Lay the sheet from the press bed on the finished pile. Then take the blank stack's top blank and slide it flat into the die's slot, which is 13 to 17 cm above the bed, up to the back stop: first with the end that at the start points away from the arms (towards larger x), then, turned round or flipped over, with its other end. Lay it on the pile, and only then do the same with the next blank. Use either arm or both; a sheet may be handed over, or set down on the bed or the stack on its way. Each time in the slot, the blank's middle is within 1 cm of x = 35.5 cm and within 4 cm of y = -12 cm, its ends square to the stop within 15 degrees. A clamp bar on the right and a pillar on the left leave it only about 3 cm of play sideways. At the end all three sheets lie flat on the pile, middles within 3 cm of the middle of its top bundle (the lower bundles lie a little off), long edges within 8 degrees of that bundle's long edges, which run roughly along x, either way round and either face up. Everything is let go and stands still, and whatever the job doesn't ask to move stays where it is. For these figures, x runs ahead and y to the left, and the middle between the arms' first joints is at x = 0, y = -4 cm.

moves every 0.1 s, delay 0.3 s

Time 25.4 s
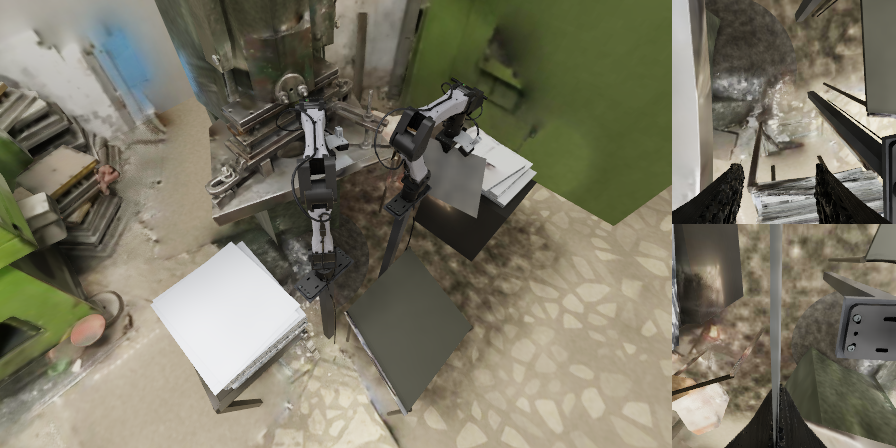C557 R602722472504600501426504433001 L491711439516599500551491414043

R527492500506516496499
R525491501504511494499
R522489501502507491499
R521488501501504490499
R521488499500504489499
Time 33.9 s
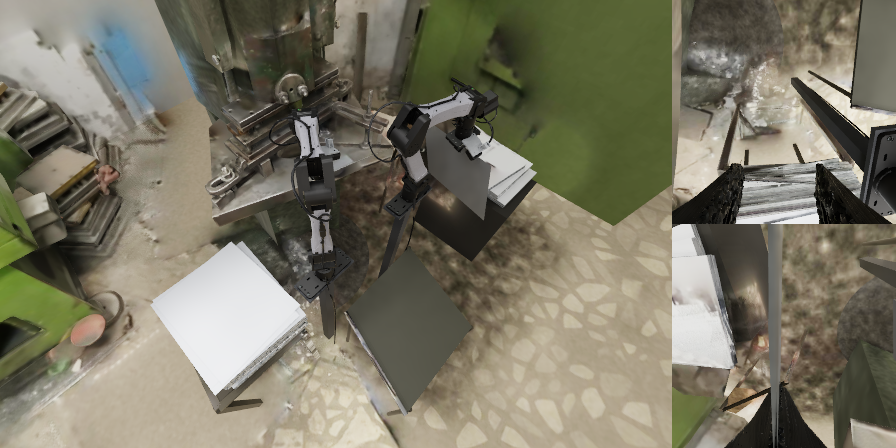C557 R614721472515598512413519454001 L484719431514598490564483425043

R521504529516495488499 L475506492506484508500
R524502533517494486499 L472506490506482509540
R528501536519493484499 L470507491507481510540
R525501534517493485499 L474505491507483508530
R528500537518491484499 L472506490506482509511
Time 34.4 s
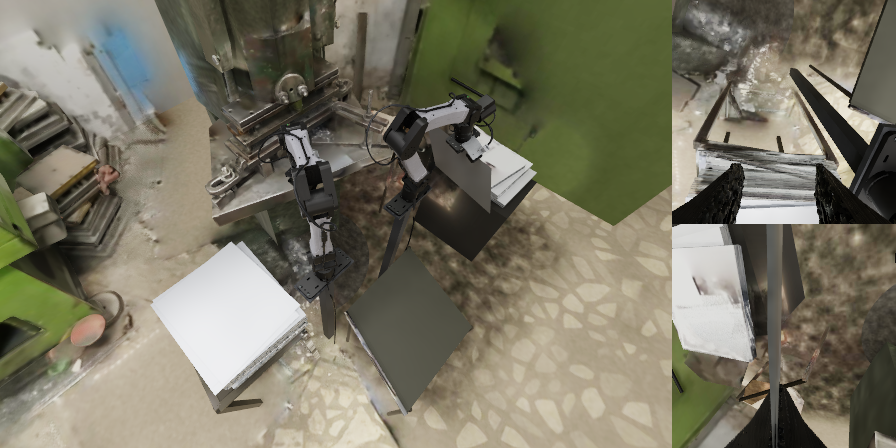C557 R619724476524595522417531454001 L475725424511599491580486441053

R532498541520491483499 L471508489507481510506
R529497539518491484499 L475506491506484510500
R531498541519491484499 L473507489506482510500
R533500543519490483499 L470509488506481511500
R529498540517491484499 L474507490506483510500
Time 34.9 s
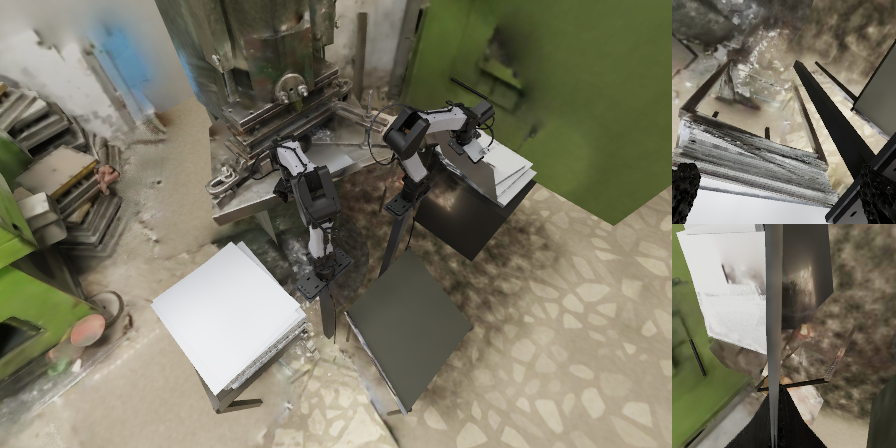C557 R625729483532589533422545456001 L466731415507599490592490461093

R530497541518491483499 L472508487505482511500
R532494543520491480499 L470509487506481513500
R529491540519491481499 L474507490506484512500
R529490542520491479499 L472508487505482512500
R530488545520491478499 L469509486505481513500
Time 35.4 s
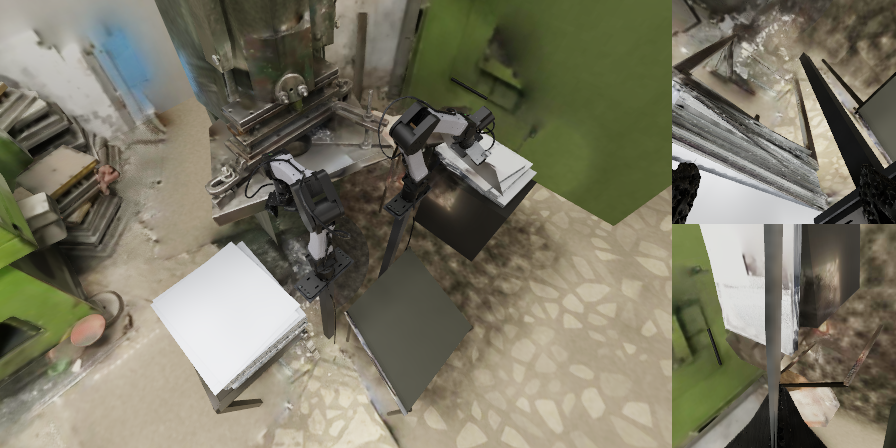C557 R632735489538583541428554457001 L459738407504599489598495482093

R527485542519491479499 L473507489505484512500
R527484543520491478499 L472508485504483513500
R528483544522492476499 L470509484504482515500
R525479541521492477499 L474506488504485513500
R525479542521493477499 L471507484504482514500
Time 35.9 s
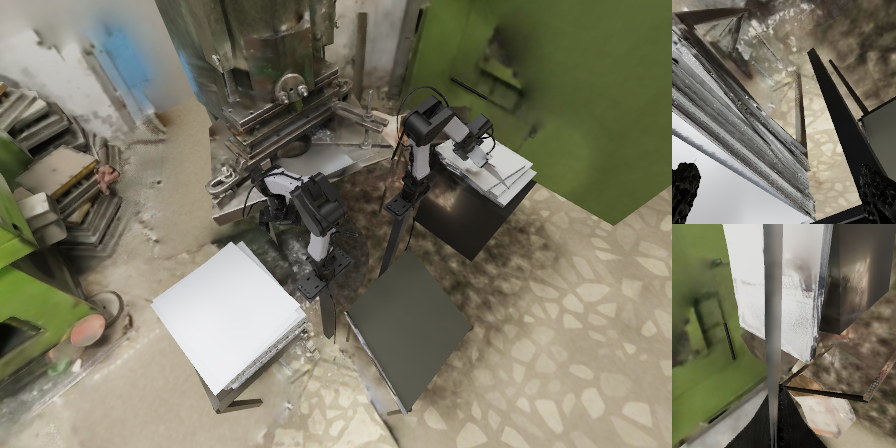C557 R639743496544576548434563459001 L452745398500599487600500505093

R526476544522494476499 L469509483504481516500
R524472540521494477499 L473506486503484514500
R524472540520495477499 L472507483502483515500
R526472540520496478499 L469507481503481517500
R524469536519496479499 L474506484503484515500
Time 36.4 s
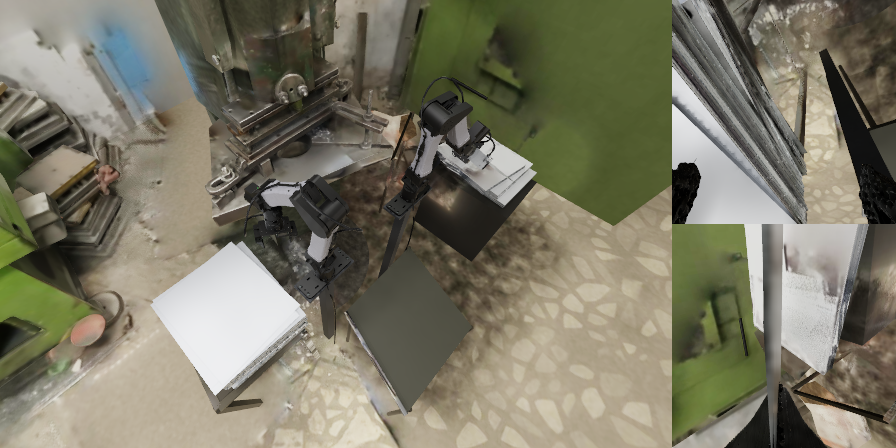C557 R645751503549568554442572462001 L446752388497599485596507527093

R527469539518496480499 L473506480502482515500
R533465543518497479499 L469506479502481517500
R533458542519497478499 L472504484502484516500
R534459544519497479499 L473506479500483516500
R534462544518497480499 L471507476500481517500
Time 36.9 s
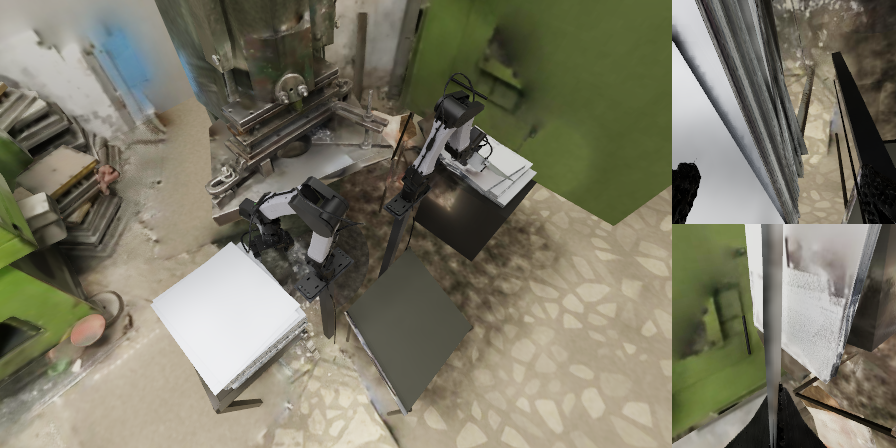C557 R648759509550566557444574463001 L442758379493598482587514546093

R537468547517497481499 L475505481500484515500
R535471547517497482499 L478500489500490512500
R532473544516497484499 L480496499500496510500
R530474542515498485499 L482496501500498509500
R526480539513498487499 L484496501500498508500
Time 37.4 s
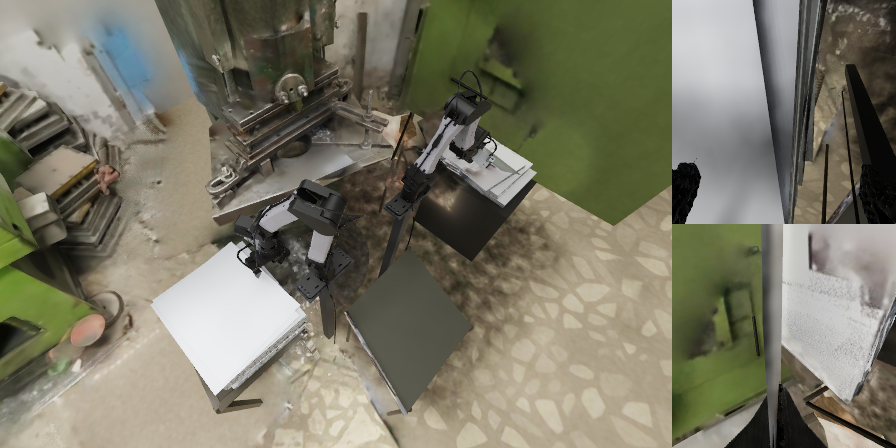C557 R658763518553561559448578466001 L438762369489597479573522564093

R523488535511498489499 L485496501500498507500
R518496531509498492499 L486496501500498507500
R513501527507498494499 L487496501500499507500
R507500521506498494499 L486495501500499507500
R504505518505498495499 L486495500500499507500
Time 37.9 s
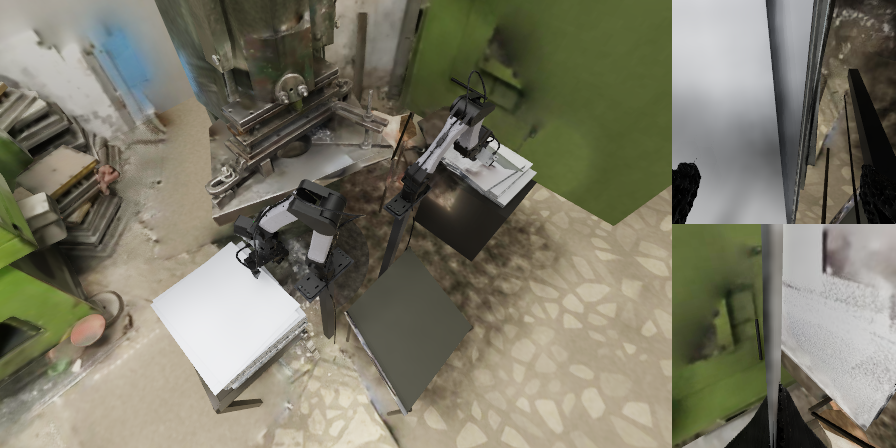C557 R666769527554560560448579467001 L437762369487597479572523565093

R501509515504498496499 L487495500500499507500
R500513515503498497499 L487495501500499507500
R498514512502498498499 L487495501500499507500
R496514511 L487495501500499507500
R495515510 L487495500499499507500
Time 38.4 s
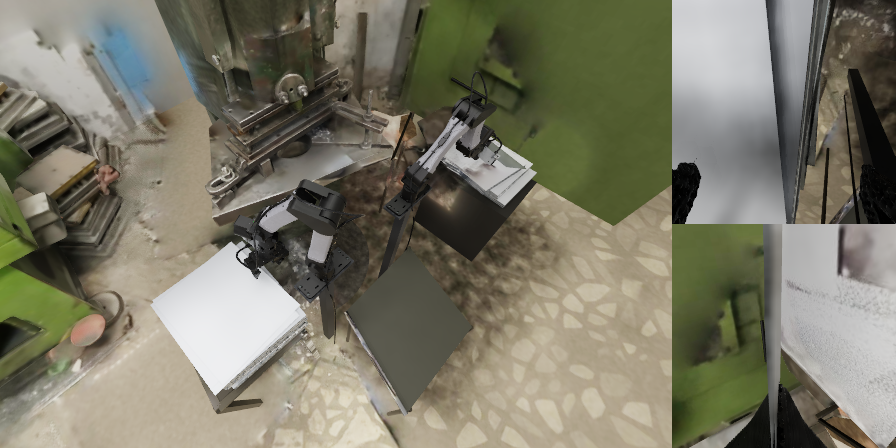C557 R671771532555557561450581469001 L437762369487597479572523565093

R495517509 L487495501499499507500
R494518509 L487495500500499507500
R494519509 L487495500500498507500
R492519507 L487495501500498507500
R490518506 L487495501500499507500
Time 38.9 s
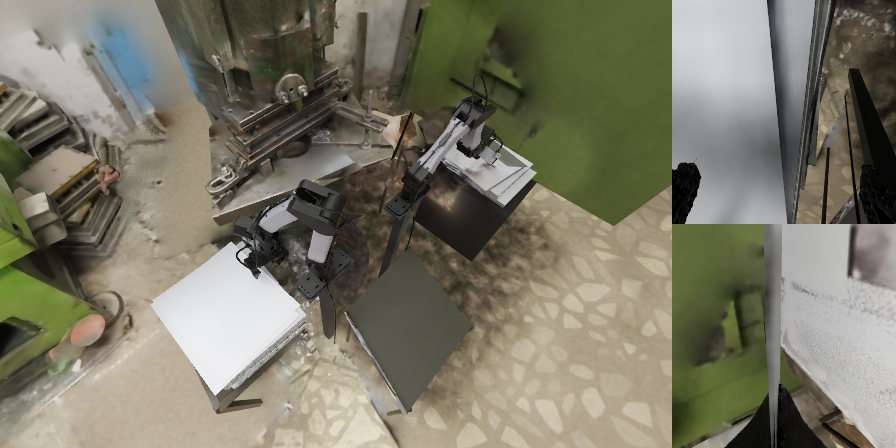C557 R674772534556556561451582470001 L437762369487597479572524565093

R488517504 L487495501500499507500
R488517503 L487495501500499507500
R488516503 L487495501500499507500
R488517503 L487495501500499507500
R488516503 L487495501500499507500
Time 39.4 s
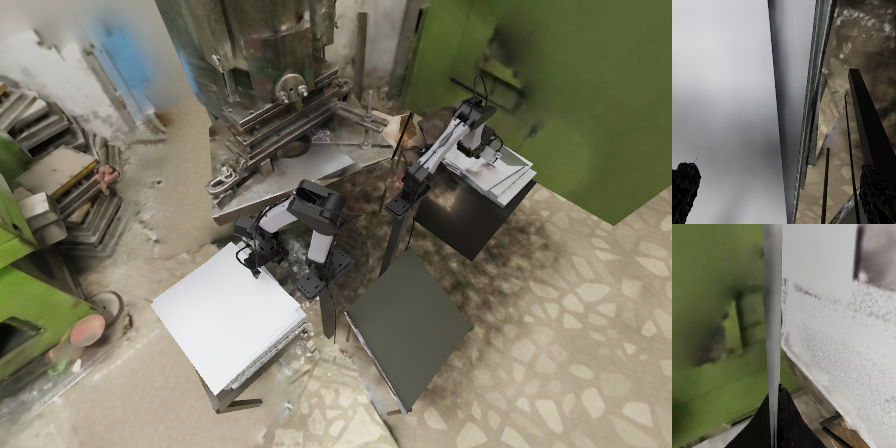C557 R675773536557555562453583470001 L437762369487597479572524565093

R488516503 L488496501500499506500
R487516502 L491496501500499505500
R487516502 L494497500500499503500
R487516502 L495497500
R487516503 L496497501
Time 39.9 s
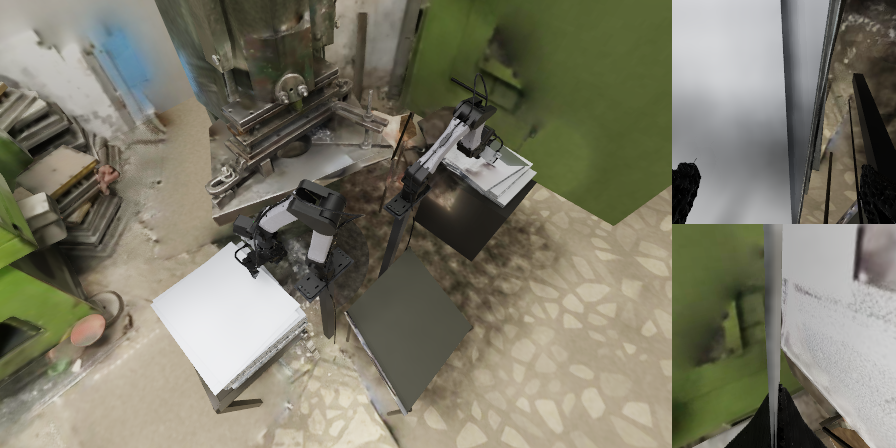C557 R675773536557555561453583470001 L435762369484596479571526565093

R487516502 L496497501
R488515502 L496497501
R488514502 L496497501
R488514502 L496497501
R488513502 L496497501
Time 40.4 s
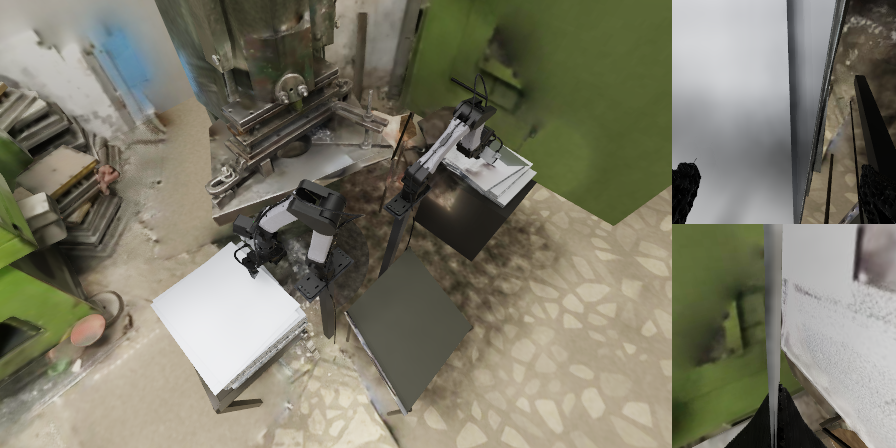C557 R675774536557554562453583470001 L434762369484596478570527566093

R488513502 L496497501
R488512502500498502499 L496498501
R488512501500498503499 L497498501
R488511501500498503499 L497498501
R488511501500498503499 L497498501
R488511501500498503499 L497498501
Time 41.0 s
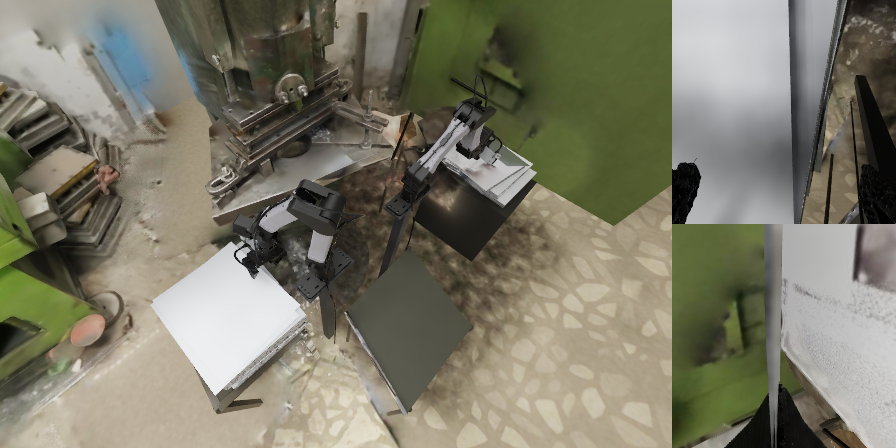C557 R675774536557554562454583470001 L434762369483596478570527566093

R488511501500498503499 L497498501
R488511501500498503499 L497498501
R488511501500498503499 L497498501
R489510500499498503499 L497498501
R490510499499498503499 L497498501
R491509499499498503499 L497498501
R491509499499498503499 L498498501
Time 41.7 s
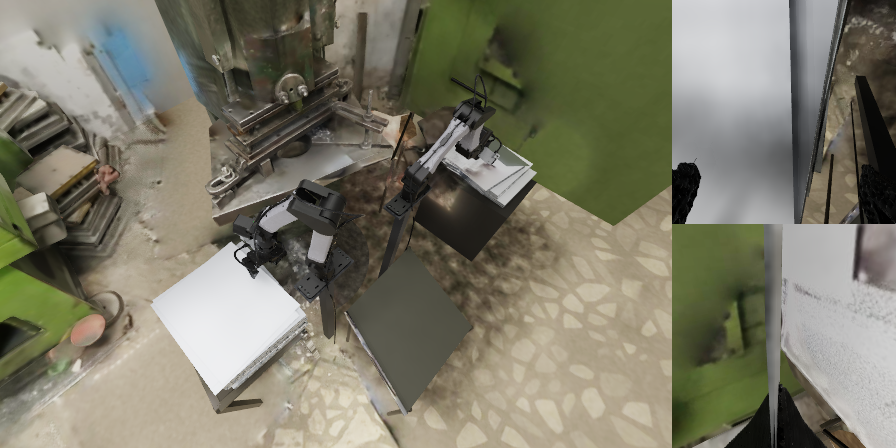C557 R675775536558553562454584471001 L434762369483596478570527566093

R491509499499498503499 L498498501
R491509499499498503499
R491508499499498503499
R492508499499498503499
R492508499499498504499
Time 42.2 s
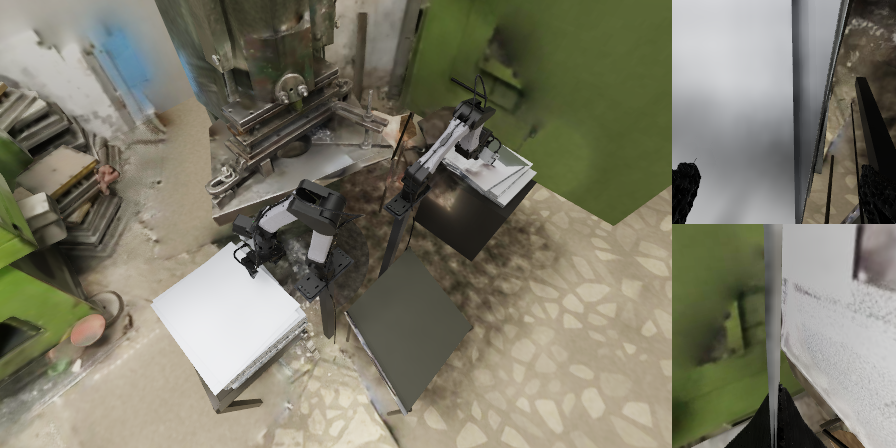C557 R675775536558553562454584471001 L434762369483596478570528566093

R492508499499498504499
R492508499499498504499
R492508499499498504499
R486521496502498499499
R481534492505498494499
R482532493505499494499
R484530494503499496514
R485528494501499499509
R488529495500499501519
R497516497501500499512
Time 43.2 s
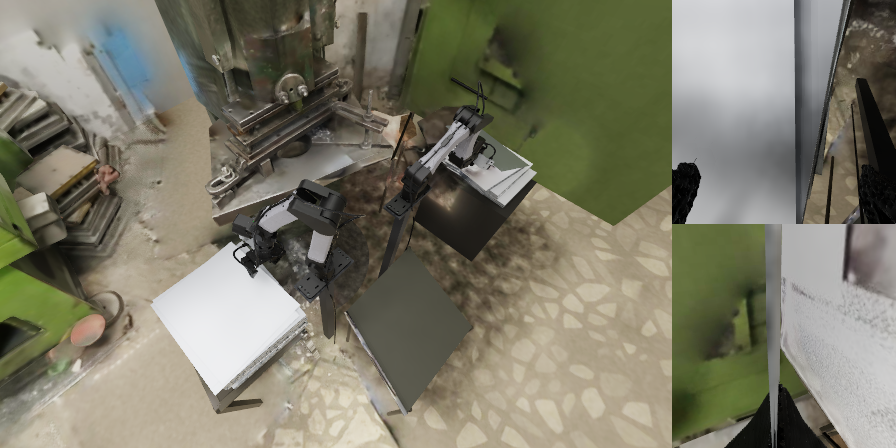C557 R671782535561546565460588475003 L433761369482596478570528566093

R507503501501500499521
R511500504500501500514
R513502506498501503517
R513508505496501506511
R512510504495500507510
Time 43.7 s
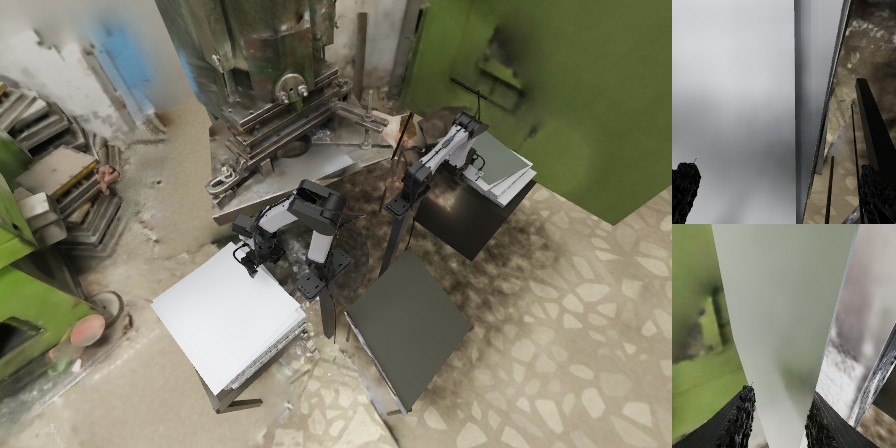C557 R663798531555556562452582469033 L433761369482596478570528566093

R510510503495500507500
R503504497497501504500
R497499492
R492494488
R485494484
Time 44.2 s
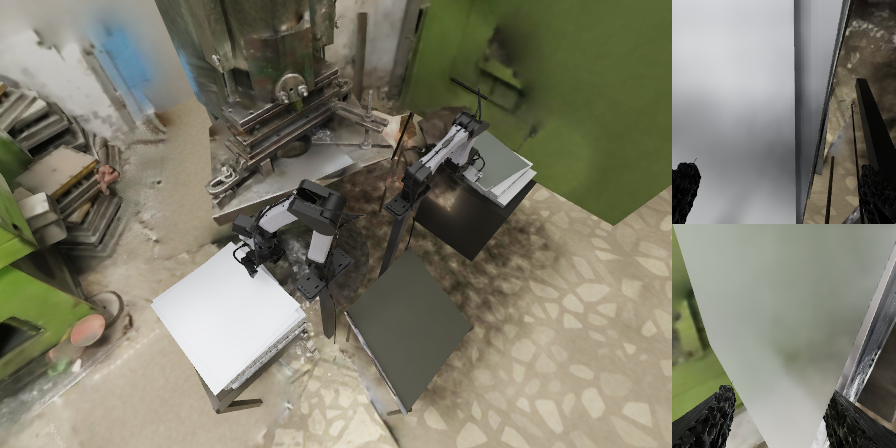C557 R663803531548565559444575464052 L433761369482596478570528566093

R483489484501501497500
R485481486502501495500
R486475487503501494512
R488470488503501493512
R500469497504501492506
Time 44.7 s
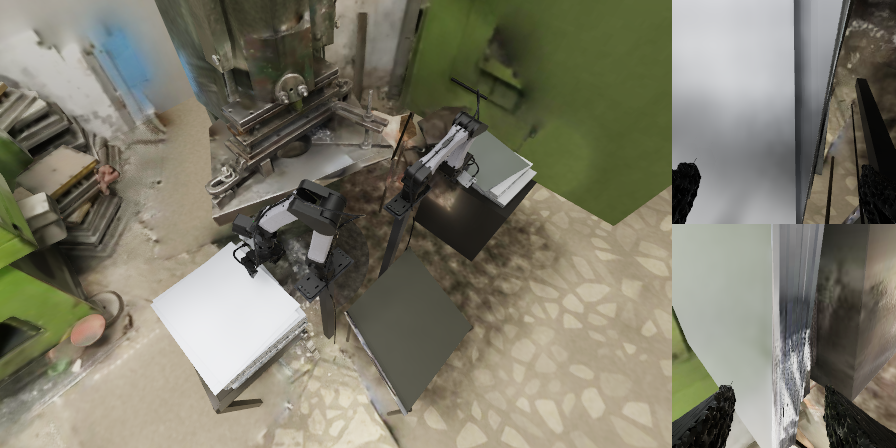C557 R654807524545569557440570462052 L433761369482596478570528566093

R502468499504502492500
R503470498504502492500
R501472496503502493500
R502475495502503494500
R504477496502503494500
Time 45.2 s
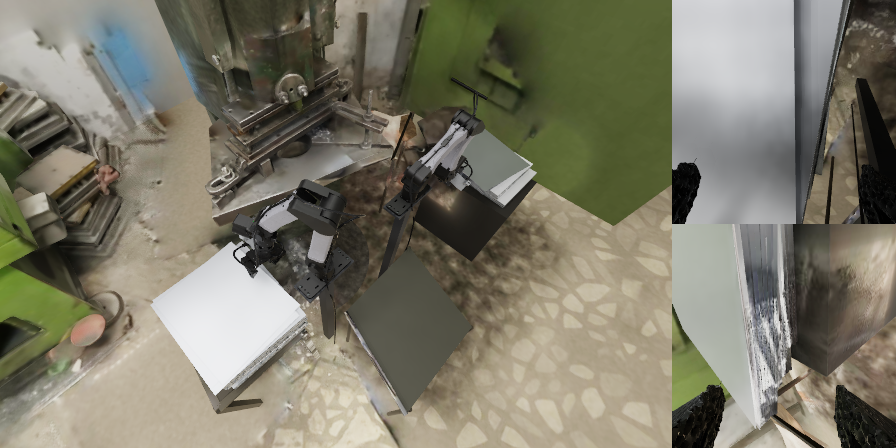C557 R644804519544568558441571461063 L433761369482596478570528566093

R507476498502503493500
R509477498502503493500
R508476497502503493500
R506475495501504494500
R508478497501504494500
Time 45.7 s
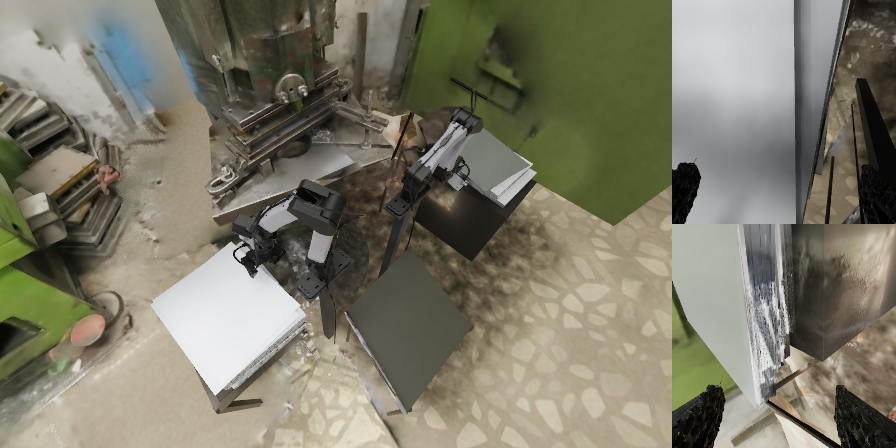C557 R640801517544568559442572462063 L433761369482596478570528566093

R511480500501504494500
R514484501501504494500
R514485500501504494500
R514485500501503494500
R514486500501503494500
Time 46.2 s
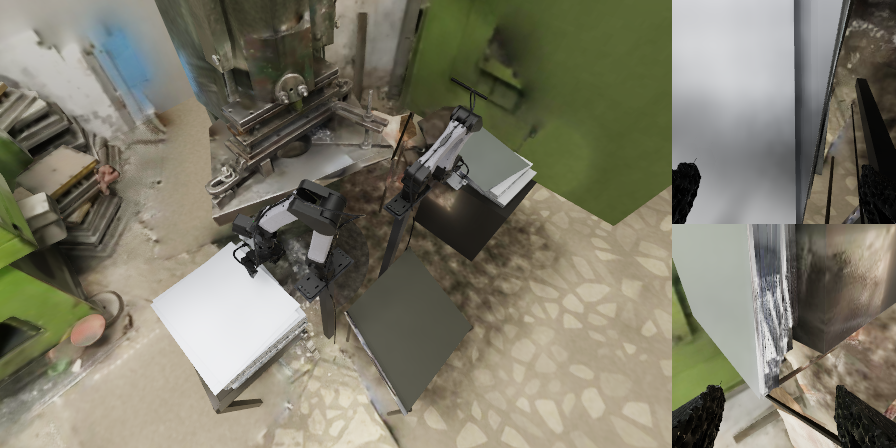C557 R637798515544567560442572462063 L433761369482596478570528566093

R513487500500503495500
R513487500500503495500
R513487499500504495500
R513487499500504495500
R513487500500503495500
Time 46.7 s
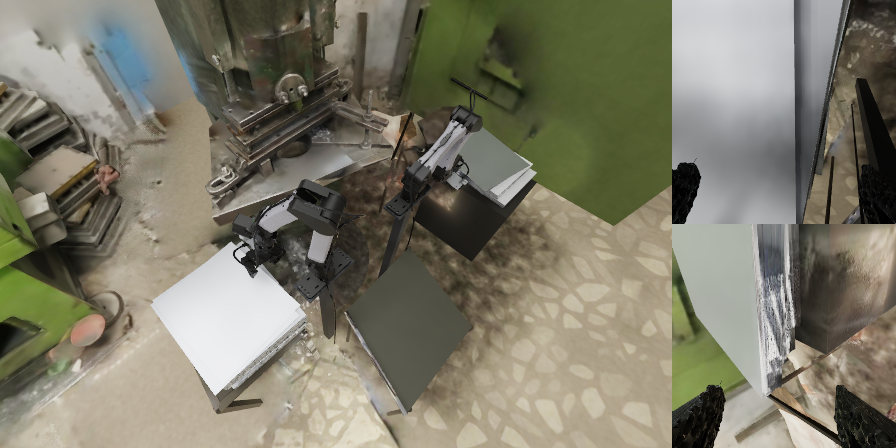C557 R638797516545566560442573463063 L433761369482596478570528566093

R513487500500503495500
R513487500500503495500
R513487500500503495500
R513488499500503495500
R511490499500503496500
R507495497499503497500
R505498496499502498500
R505498496
R505498497
R504498497
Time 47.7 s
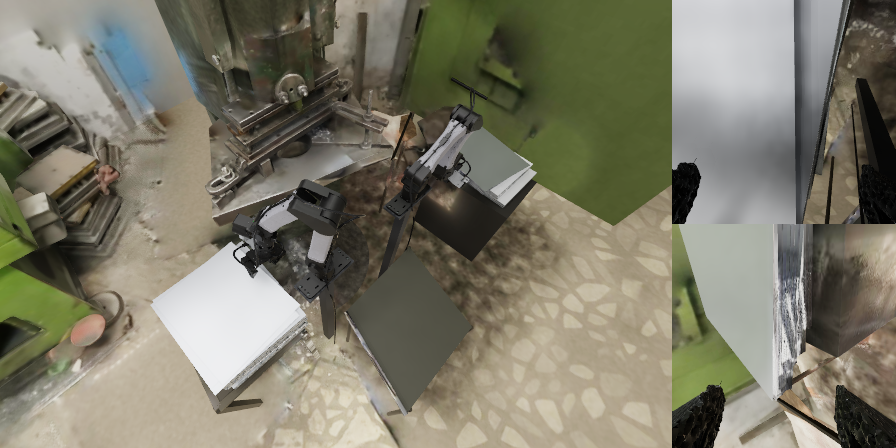C557 R640794516548564560444575464063 L433761369482596478570528566093

R504498497
R504498497
R504498497
R504498497
R503498498
R503498499
R503498499
R502498500
R502498500
R502498500
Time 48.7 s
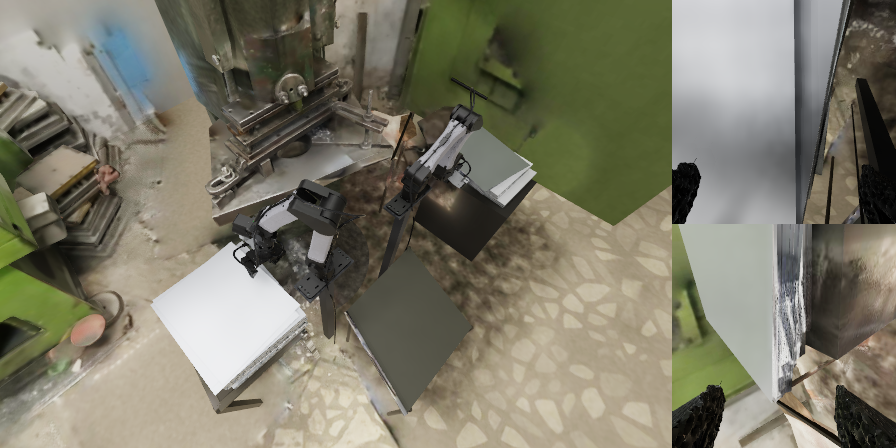C557 R640794516548564559444575465063 L433761369482596478570528566093

R502498500
R502498500
R502498500
R502498500
R501498500
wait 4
L500511500
L500522500
L501528500
L507532498
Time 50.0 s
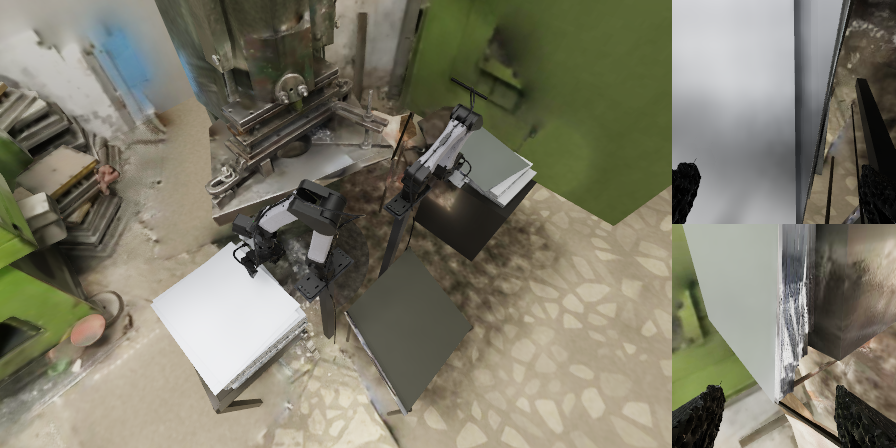C557 R640794516549564559445575465063 L433761369482596479570528566093

L508530498
L506527499
L512527502
L518527505
L524526507
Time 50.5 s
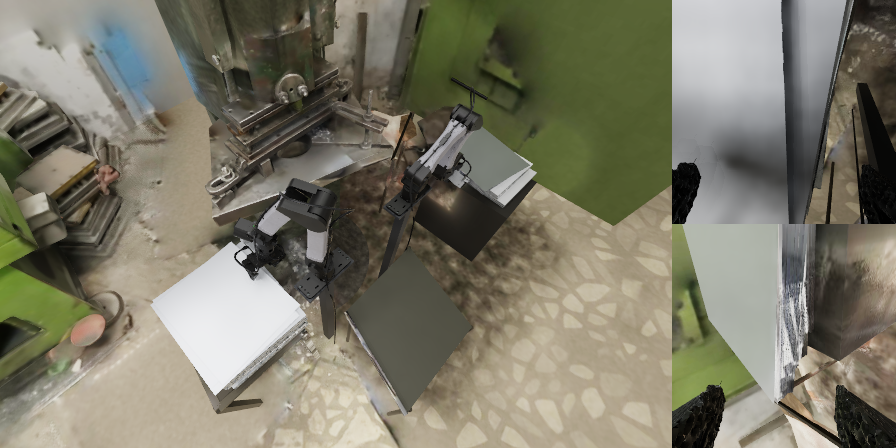C557 R640794516549564559445575464063 L432768370481596479569528566093

L530527509500499497500
L535525513503499494500
L540523517505500491500
L543521519507500488500
L546521518507499487500
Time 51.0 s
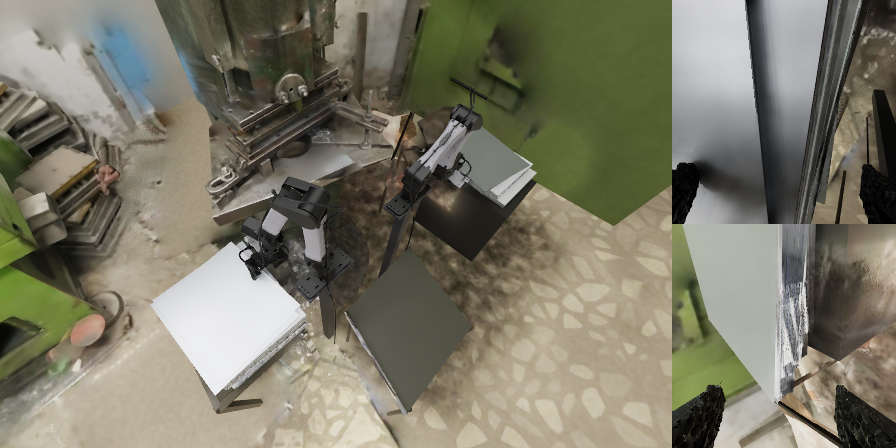C557 R640794516549564559445575464063 L432772371473592473567538564094

L548521516506499485500
L551521514505499484500
L553521512505498483500
L554521510504498482500
L554521508503497482500
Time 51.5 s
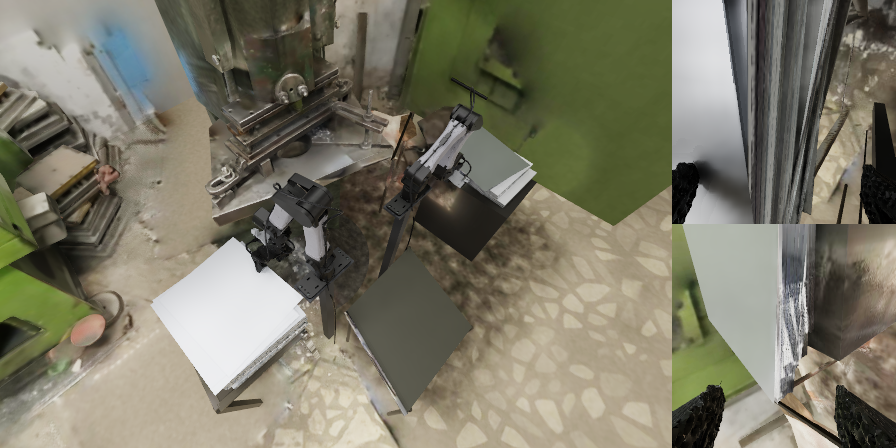C557 R640794516549564559445575464063 L435772379466591475565542563094

L555521507503497481500
L555521507503497481500
L554521506502497481500
L547513500496495486500
L540504495491494491500
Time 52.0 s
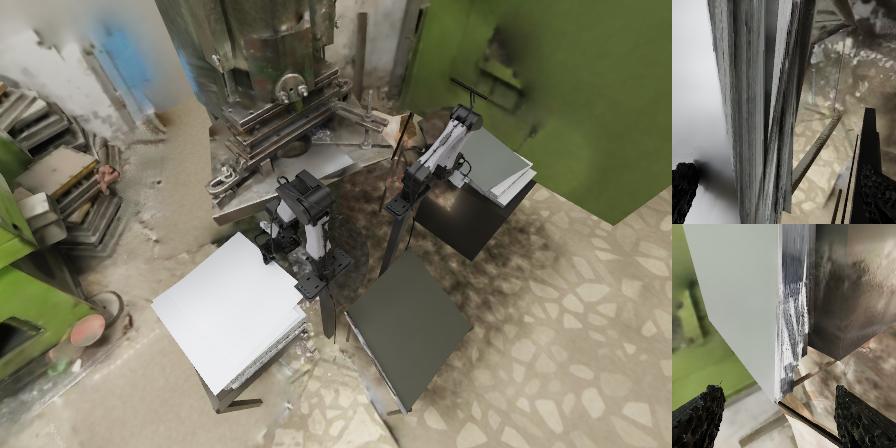C557 R640794516549564559445575464063 L441772386464590477565542563094

L531496490486493497500
L521489484482492504500
L510487479477491510500
L502486475474492515500
L497492473472493518500
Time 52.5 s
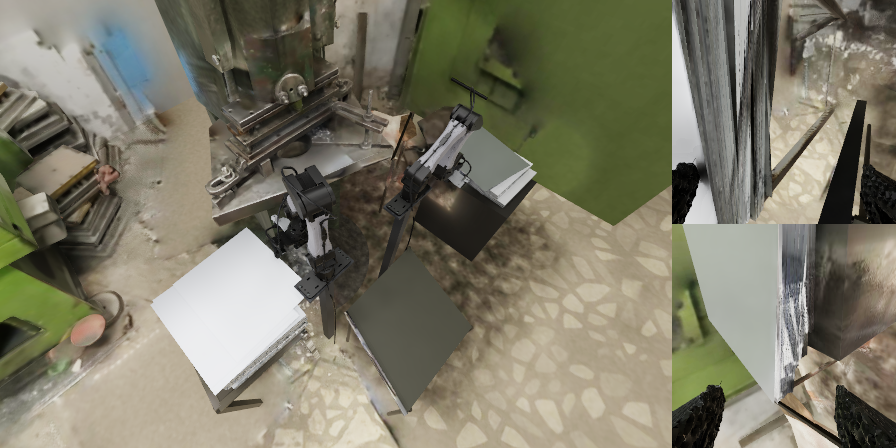C557 R640794516549564559445575464063 L451772392465590475566543561094

L494495472472494519500
L491496473472495520500
L490495475473496521500
L488491476472497521487
L488487476472497521486
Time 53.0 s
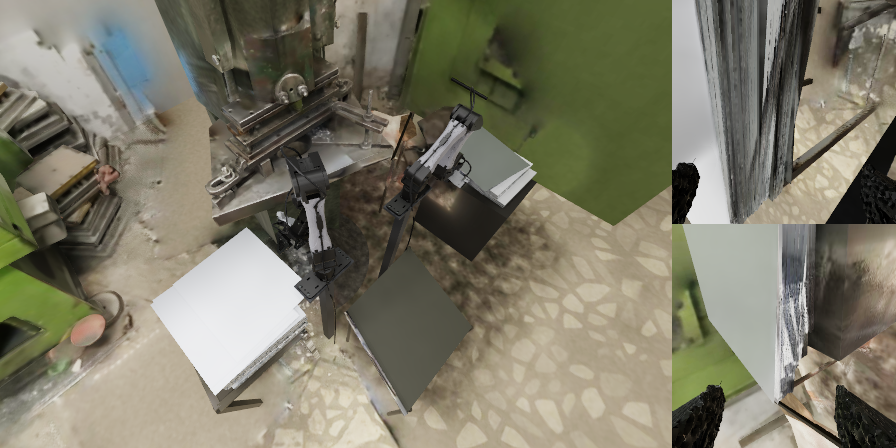C557 R640794516549564559445575464063 L451771392453575453553566553094

L488482475471498520482
L489479475471499519488
L493478475474500514494
L494476476473500514490
L494474478470500515490
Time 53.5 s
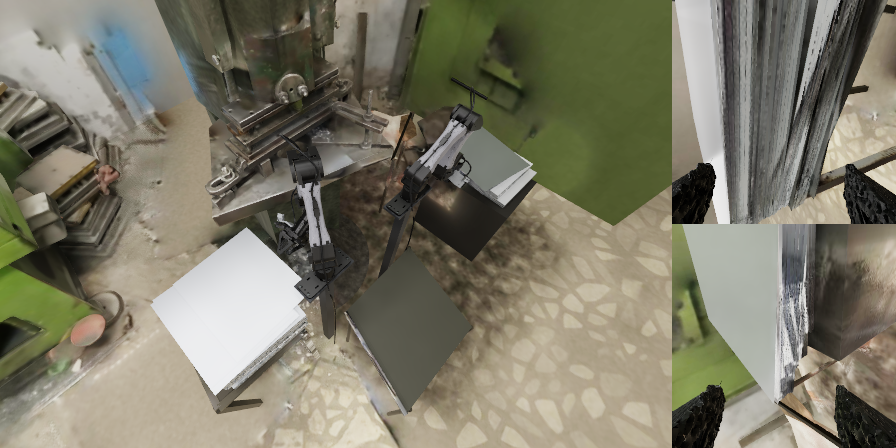C557 R640794516549564559445575464063 L446773390442550436531587539073

L494476479467500516491
L494475478466500516495
L497473480472500511500
L498473484477500506500
L499474487482500502500
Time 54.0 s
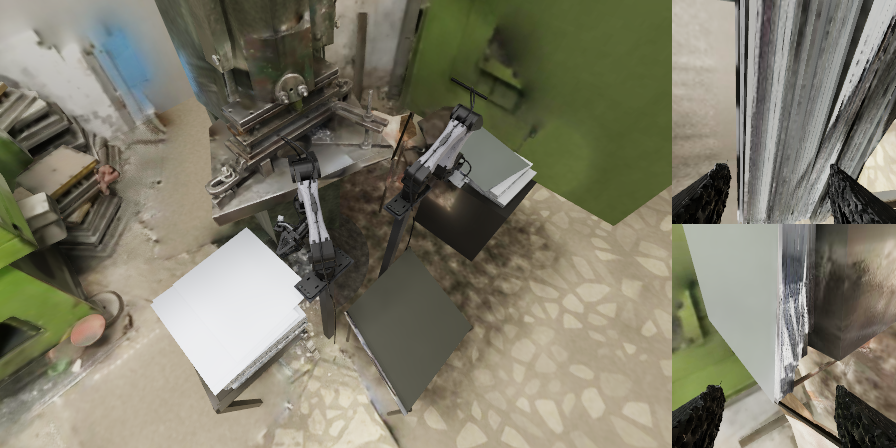C557 R640794516549564559445575464063 L443773387436524427511597522057

L500478488483500499500
L501481487483500498500
L501483486483499497500
L501484486483499497500
L501484486483499497500
